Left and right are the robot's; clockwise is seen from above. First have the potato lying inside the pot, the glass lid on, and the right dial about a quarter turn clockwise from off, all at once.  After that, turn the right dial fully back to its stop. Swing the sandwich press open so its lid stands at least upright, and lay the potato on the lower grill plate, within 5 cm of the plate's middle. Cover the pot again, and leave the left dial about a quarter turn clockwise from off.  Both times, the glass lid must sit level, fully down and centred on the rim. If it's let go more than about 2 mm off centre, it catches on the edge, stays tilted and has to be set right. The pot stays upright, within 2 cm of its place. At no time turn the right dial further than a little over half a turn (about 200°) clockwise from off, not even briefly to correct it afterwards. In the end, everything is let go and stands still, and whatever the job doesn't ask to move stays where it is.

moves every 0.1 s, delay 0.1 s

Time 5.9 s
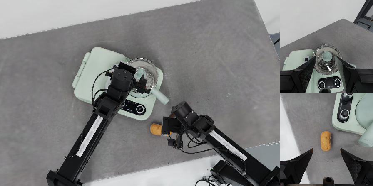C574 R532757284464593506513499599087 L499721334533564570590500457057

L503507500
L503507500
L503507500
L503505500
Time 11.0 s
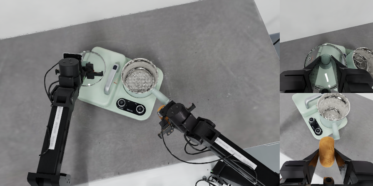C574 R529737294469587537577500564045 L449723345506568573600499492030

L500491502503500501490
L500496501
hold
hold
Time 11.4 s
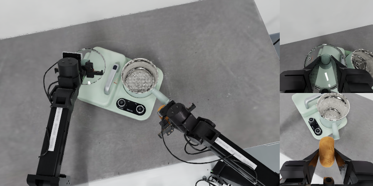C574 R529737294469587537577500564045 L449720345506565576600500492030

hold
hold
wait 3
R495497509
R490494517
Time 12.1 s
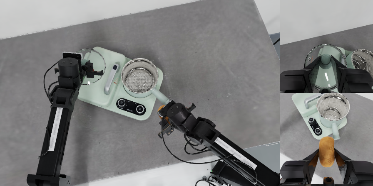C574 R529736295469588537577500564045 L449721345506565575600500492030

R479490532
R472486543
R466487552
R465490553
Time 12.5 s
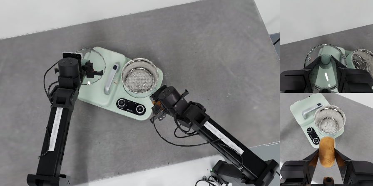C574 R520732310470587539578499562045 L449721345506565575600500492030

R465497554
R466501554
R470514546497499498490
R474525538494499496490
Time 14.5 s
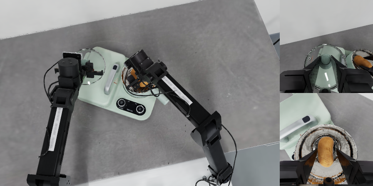C574 R501751340478593528578500563060 L449721345506565575600500492030

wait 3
R501490499502499501500
R502479498504499503500
R504461490508500506500 L510500499500503500490
R505451482510500508500 L520501498500505500490
R506464461508501506500 L540502496500510499490
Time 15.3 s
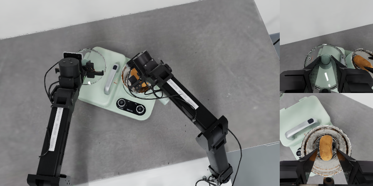C574 R503742337473591533577500564060 L450721345507565575600501491030

R508483444504502503500 L554503495500514499490
R510500436502503500500 L565504495500517499490
R510506435501503501500 L568505494500518499490
R510519446502504501500 L566504494500516499490
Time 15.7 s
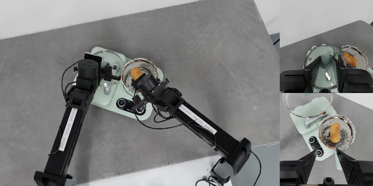C574 R506737314470588536577500564060 L471722343520565573596500473030

R508530454502504501500 L563504494500514500490
R504529470502504501495 L555507495499510500490
R502520483502503502495 L548511495499506500490
R500507496503503502500 L534512496
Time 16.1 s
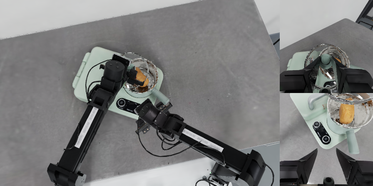C574 R510749297472589537578499563057 L495723341533565569590500457030

R499499500502502501500 L525509498
R499496502 L512503501
R500497502 L504500502
R501497502 L499500502
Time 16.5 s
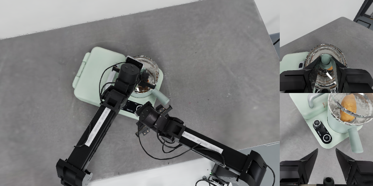C574 R509750296471588538579499562056 L504726340533565568590500456030

R501497502
R500497501
R500498501
hold
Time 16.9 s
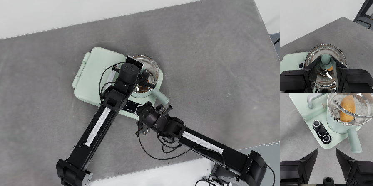C574 R509750297471588539579499561056 L504726340533565568590500456030

hold
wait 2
L498507500
L497515500
L497516500
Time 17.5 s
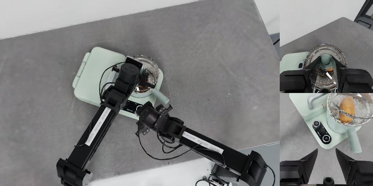C574 R509750297471588539579499561056 L503729340533566568590500457030

L499510500
L501503501
L501502500
L501502499
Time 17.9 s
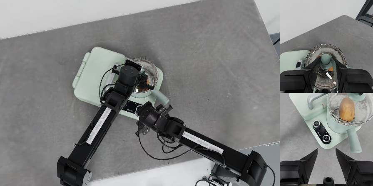C574 R509750297471588539579499561056 L503733341533566568590500457030

L500504499
L500502499
hold
hold
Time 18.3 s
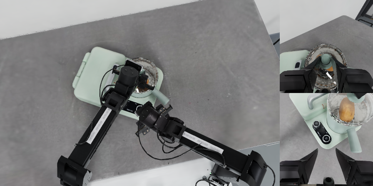C574 R509750297471588539579499561056 L503734341533565568590500457030

hold
L499501499500501500521
L499501499499501500521
L500501499499501500517
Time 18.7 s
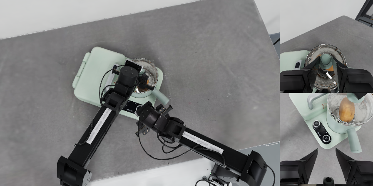C574 R509750297471588539579499561056 L503733341533564569590500457040

L500505497
L500507497
L501505498
L501503499
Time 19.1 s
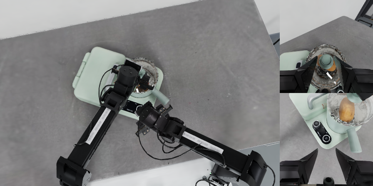C574 R509750297471588539579499561056 L503733341533565569590500456050

L501502499
hold
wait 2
L498491495
L495482490
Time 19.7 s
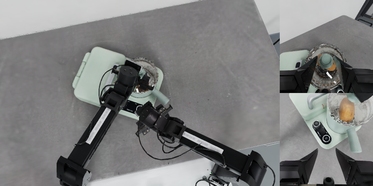C574 R509750297471588539579499561056 L503734340533565568590500456050

L477477487503499499506
L460478487505498498506
R495505505498503499500 L441491495508496497500
R491511511497507498500 L433501502510496497500
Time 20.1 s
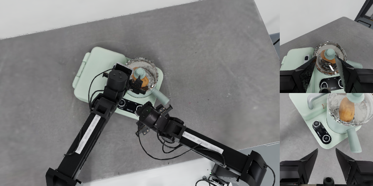C574 R509750297472588539579499561056 L492728335533563570591500458055

R486519517495511497493 L432506504511497496500
R484523520493514496493 L434504503512497496500
R488523517494510497495 L434502503512497496500
R494521511497506498500 L434502503512498496500
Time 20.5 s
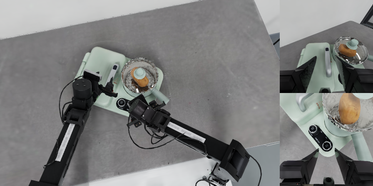C574 R503757304480591536586499550049 L465733335531554578593500464055

R496517507 L436503503512498496500
R495515506 L439502502512498497500
R497509504 L455499501510499498500
R499505501 L468498501507500498500
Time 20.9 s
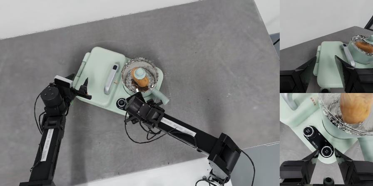C574 R502763306482592536588499547049 L440736335529543585595499468055

L487497501504501499500
L496497501
R500501500499500500460 L501497500
R500501500499500500460 L501498500
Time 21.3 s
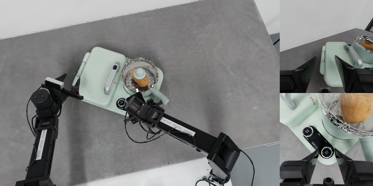C574 R502763307482592536588499547042 L434736336529539587595499468055

R500501499499500500466 L501497500
R500501499500500499468 L501497500
R500501500500500499468 L501498500
R500501500500500499468 L500498500
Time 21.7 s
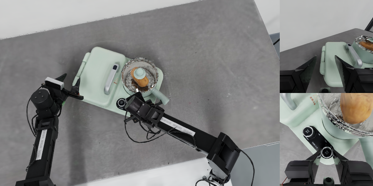C574 R502763307482592535588499547033 L434736336530539587595500468055

R500501500500506500490
R501501500500512500490
R501501500500521500490
R501501500500527500490
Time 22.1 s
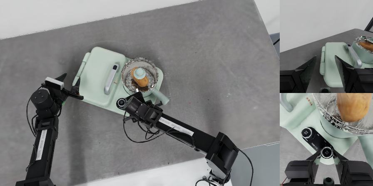C574 R502763307486592537593499538033 L434736336530539587595500468055

R501501500500530500490
R501501500501530500490
R501501500501530500490
R501501500501530500490
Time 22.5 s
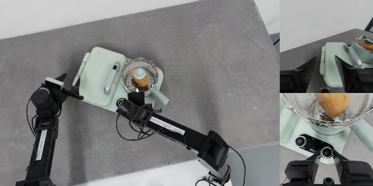C574 R502763307501592539600499501033 L434736336530539587595500468055

R501501500501530500490
R501501500501529500490
R501501500501529500490
R501501499502529500490
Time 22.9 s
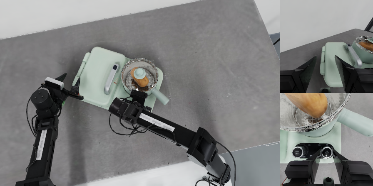C574 R503763307516592536593498464033 L434736336530539587595500468055

R500500499502529499490
R500501500502530499490
R500501499502529500490
R500501499501529501490
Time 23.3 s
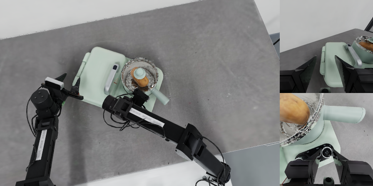C574 R503763306530591528573497432033 L434736336530539587595500468055

R499501500501524501490
R499501500501519501490
R499501500501511500490
R499501500501505500490
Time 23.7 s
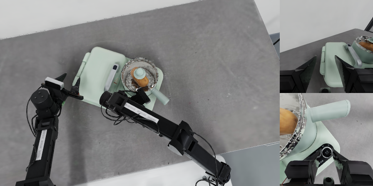C574 R504763306536591519552497415033 L434736336530539587595500468055

hold
hold
hold
hold
hold
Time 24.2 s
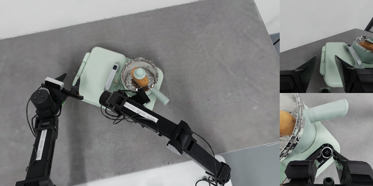C574 R504763306537591519550497414033 L434736336530539587595500468055

hold
hold
hold
hold
